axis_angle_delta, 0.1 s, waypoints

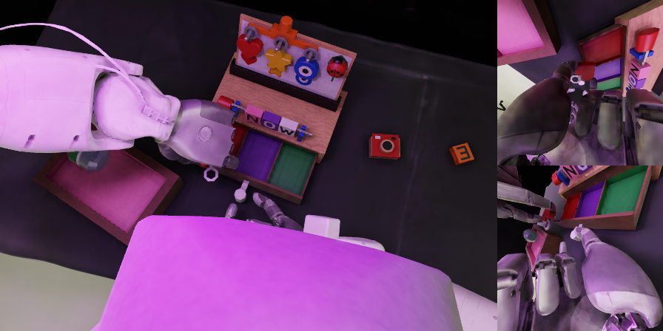R 314 59 66, 80 57 -17, 58 -82 0, 31, tips -49 -75 199, -45 -114 197, -26 -77 97, -6 -78 92, 12 -86 82. L 376 135 96, 18 5 -98, 24 -97 0, 41, tips -49 72 196, -49 126 197, -27 81 95, -5 83 90, 13 89 80. Camera 174 24 794, 27 6 -96, 21 -98 0

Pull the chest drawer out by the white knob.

right position: 0.0 0.0 0.0; rotation: 0.39 -0.16 -0.91 0.5; gripper: 3.3; thumb: 0.0 -0.1 0.0; index: 0.0 0.0 0.0
left position: 5.2 -0.5 1.8; rotation: -0.01 0.00 1.00 6.0; gripper: 0.0; thumb: 0.0 0.0 0.0; index: 0.0 0.0 0.0; middle: 0.0 0.0 0.0
